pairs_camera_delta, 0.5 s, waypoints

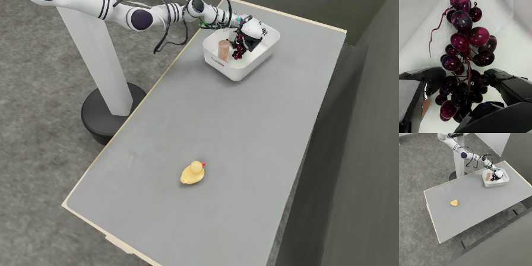R 185 -374 1116, 1 35 94, 100 2 -2, 48, tips 15 34 153, 16 108 157, -2 74 90, -21 74 81, -41 76 77. Camera 816, 0 -50 -86

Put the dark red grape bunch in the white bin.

position x=-1 y=+5 z=+13 rotation rx=+0.0 ry=-0.2 rz=-0.2 grip=-36 thumb thumb_x=+0 thumb_y=+0 thumb_z=+0 index index_x=+0 index_y=+0 index_z=+0
